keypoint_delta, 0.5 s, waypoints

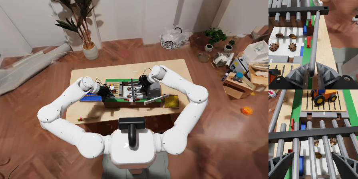R 12 1069 651, -59 81 1, 1 0 100, 65. L -188 1069 579, 67 74 1, 2 -1 -100, 9. Camera 1273, -2 86 52, 100 2 0

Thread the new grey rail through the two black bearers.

R500500500500500517499500482 L486502493500501508501500490
